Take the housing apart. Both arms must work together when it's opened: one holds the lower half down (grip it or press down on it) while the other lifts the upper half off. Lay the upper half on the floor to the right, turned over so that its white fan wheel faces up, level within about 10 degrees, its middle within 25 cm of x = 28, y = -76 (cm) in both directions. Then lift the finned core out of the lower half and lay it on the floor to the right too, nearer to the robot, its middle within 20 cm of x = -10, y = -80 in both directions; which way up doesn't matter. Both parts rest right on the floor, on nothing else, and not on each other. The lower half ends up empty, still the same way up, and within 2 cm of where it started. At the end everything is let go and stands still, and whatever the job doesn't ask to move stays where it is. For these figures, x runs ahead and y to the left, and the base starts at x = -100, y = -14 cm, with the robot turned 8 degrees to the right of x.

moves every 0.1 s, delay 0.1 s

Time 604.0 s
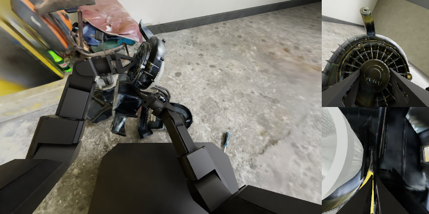C560 R475581319418460542446577466006e554605233 L479558340591509541539447425065e410583254

hold
L500501500500500500522
L500501500500500500522
L501503499500500501519
R502489500 L503520497496501503500
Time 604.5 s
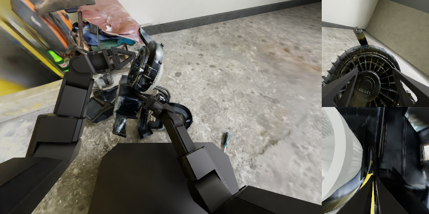C560 R475588319416467543449577461006e554606232 L478551341590504542539451422084e410582255

R502467503508501505494 L500529500493500503500
R500462504508501505494 L499526502493500502500
R499468504507501505494 L500518502496500501500
R498479502504500504493 L500509501
R497492500 L500506500
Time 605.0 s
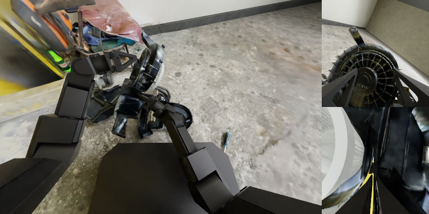C560 R476584320418463543447577465007e555606232 L478555340591506542539448424084e409582253

R499503499 L487503494
R499505499 L473501488
R499505499 L462499484
R499505499 L472496491
R514506501500502495493 L480495491
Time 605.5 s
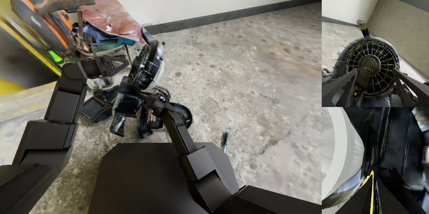C560 R475582320418462543447577465007e555606232 L469557337591508542539447425085e404581248

R529508503500503491493 L480496488
R543507504503504488493 L473499487
R537502504503505492493 L478498492
R536499505503506492493 L484500494
R537500503503505491493 L487503492
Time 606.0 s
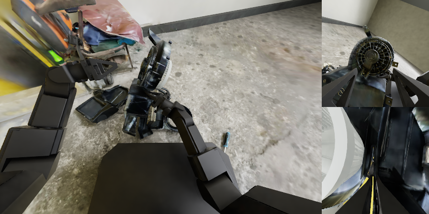C560 R487585322415473546456583467007e565606232 L461557332591507541539448424085e399578241

R543503502503505489493 L484506492
R537503504502505491493 L486504495
R538503505503505491493 L487504496
R540502504503505490493e516499490 L488505495500499501500
R546502505503506488493e518498489 L486508495
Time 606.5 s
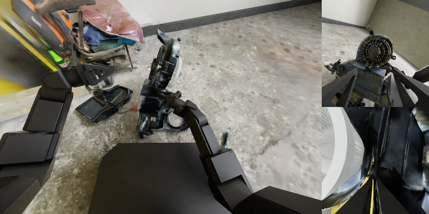C560 R501587322413487547471591470007e576605231 L457560328591508541539448424085e397578237

R540499507503508493493 L489504496
R540499506504506492493 L491505499498498501460
R541502504503505490493 L492506499498497503460
R548504505503506488493 L492508498498497505460
R542503506503506490493e520496493 L494504498499498504481
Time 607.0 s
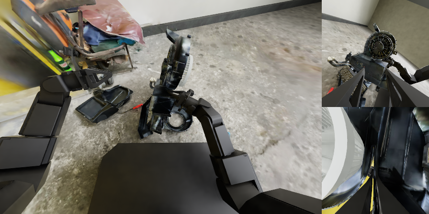C560 R514588324415496552479594474007e583604229 L454564327590511543542446427041e396577234

R542503506502506490493e519496493 L498502500499498504500
R542503505500506491493 L499505501498497506500
R547503503501506488493 L500506500497497507500
R543503505502507490493 L501503499498499506500
R544504505500507490493 L503503499499499506500
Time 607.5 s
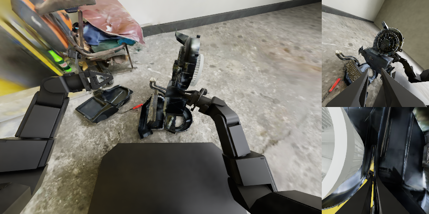C560 R530590326418509556492596474007e593601227 L453569328586522547550446433029e395576232

R545505503498506489493 L503507501497498507500
R551506503498506487493 L504506501497498507500
R546503505500507489493 L503503501499499506500
R546503506500507489493 L503501500498499505500
R547504504498506489493 L502505502497497507500
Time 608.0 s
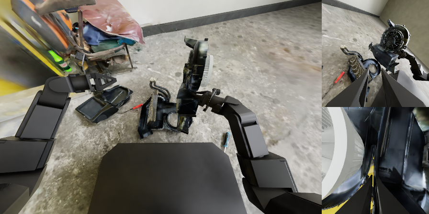C560 R544594326423523560505595469007e603596226 L454574329580534549559446440029e395576233

R553506503497506487493 L504504502498498508500
R549503506499508489493 L504499501499500506500
R550502506500508489493 L503498502499499506500
R551504505498507488493 L502502504498497507500
R557508504496507486493 L504503503498498507500
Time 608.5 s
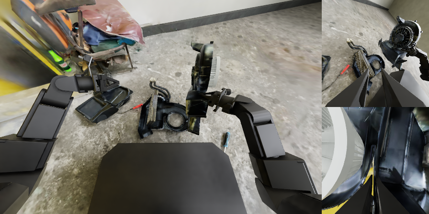C560 R557597326429536560516592463007e611592226 L454580330573547550569448449029e395575234

R552504506498508488493 L504499502499500505500
R553503507499508489493 L505499503499500505500
R556506506498508488493 L504502505498498507500
R564509506496509485493 L506502504498498507500
R558507507497509487493 L506498503500499504500
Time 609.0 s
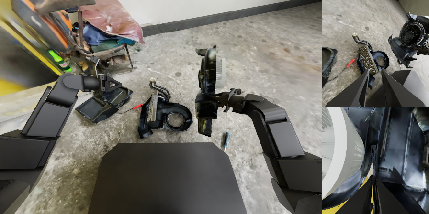C560 R572601326438552559529585456007e620585225 L454585332562561549578454458029e395575238

R558505507497509488493 L507499503499499504500
R559503507498509487493 L505503504497498506500
R566505507497509485493 L509503504498499505500
R560503507498509487493 L509500504500499503500
R558503506497508487493 L510501503498499504500
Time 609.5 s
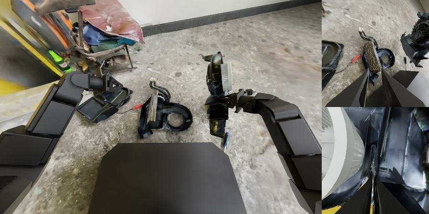C560 R586605326448563558537578449007e627579225 L454589333554569548584459464029e395574241

R559503505497508486493 L509502504497498506500
R567504505496509484493 L511501506498499505500
R560500507498509487493 L511500504
R557500505498508487494 L509501504499499503500
R560502504497507485494 L506505505497497506500
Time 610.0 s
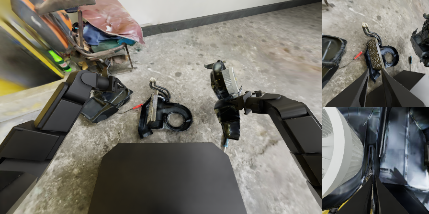C560 R601611325461575554546567441007e633572226 L454594334542579545590467473029e397574246

R567504502496508483494 L511504506497498506500e502494521
R561498505498508486494 L510501505498499503500e499491517
R561497505498508486494 L505502505498500505500
R563498503497507485494 L501505506497498506500
R570501501496508483494 L503507507496497507500
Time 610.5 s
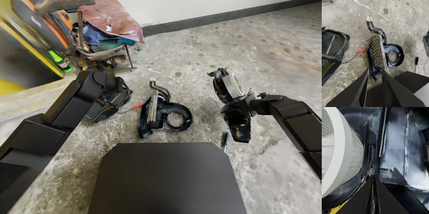C560 R612617323472583547553555435006e637567227 L457598335534585541594473478029e398573252

R563497502498509485494 L503505506498498504500
R563496502498509485494 L509504506498499503500e501490518
R566496502497508484494 L506507506496497505500e501487522
R573498500496508482494 L504507507496498508500
R568494501498509484494 L500505505497498505500
